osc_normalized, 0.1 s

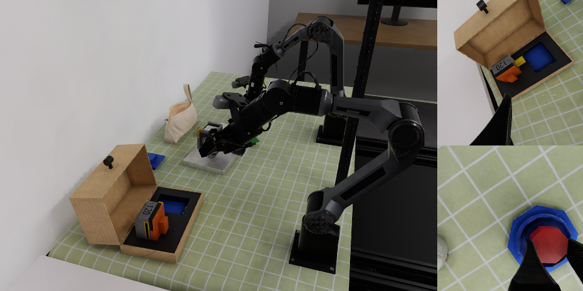R 338 -354 36, 21 -15 -96, -58 -82 0, 39. L 259 307 253, 71 -2 -70, -36 -87 -34, 81. Camera 0 1059 745, 27 -81 -52, -95 -32 0

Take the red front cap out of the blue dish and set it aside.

[0.017, -0.018, 0.066, 0.001, -0.002, -0.006, 1.00, 0.000, 0.000, 0.000, 0.000, 0.000, 0.000, -0.62]
